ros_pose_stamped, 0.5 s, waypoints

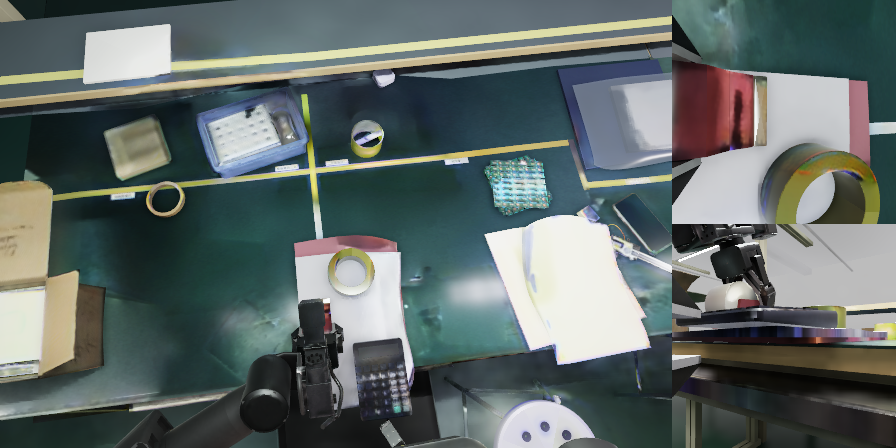R 25 -50 8, 88 47 1, 1 0 -100, 29. L 252 80 61, 45 -1 -89, -1 -100 0, 67. Camera 217 43 960, 29 -4 -95, -12 -99 0
right_pose: {position: {x: 0.0253, y: -0.0504, z: 0.0077}, orientation: {x: -0.606, y: 0.361, z: -0.365, w: 0.608}}
right_gripper: {position: 0.0288}
left_pose: {position: {x: 0.2517, y: 0.0798, z: 0.0607}, orientation: {x: 0.973, y: -0.007, z: 0.230, w: 0.001}}
left_gripper: {position: 0.0669}

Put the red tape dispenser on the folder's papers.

right_pose: {position: {x: 0.0253, y: -0.0504, z: 0.0077}, orientation: {x: -0.606, y: 0.362, z: -0.364, w: 0.608}}
right_gripper: {position: 0.0296}
left_pose: {position: {x: 0.2472, y: 0.0738, z: 0.0511}, orientation: {x: 0.975, y: -0.005, z: 0.223, w: 0.002}}
left_gripper: {position: 0.0878}
